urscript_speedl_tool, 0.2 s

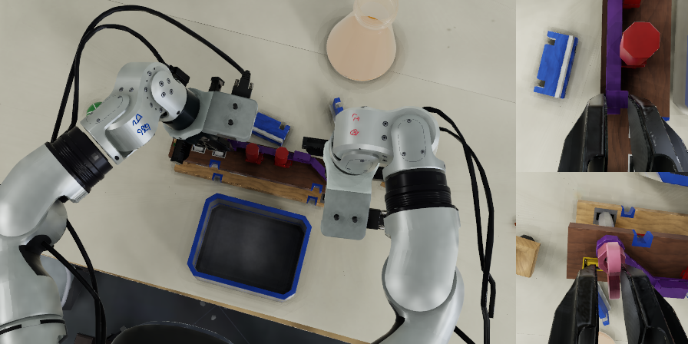R 104 803 204, -2 100 -1, -99 -1 13, 13. L -38 826 259, 48 87 -12, -24 0 -97, 12. Camera 918, 0 97 25, 100 0 0

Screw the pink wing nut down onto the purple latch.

speedl(in_tool([0.002, 0.003, 0.003, 0.00, -0.01, -0.02]), a=5) # right
rq_move(235) # right
speedl(in_tool([-0.001, -0.003, 0.004, 0.00, 0.00, 0.00]), a=5) # left
rq_move(255) # left
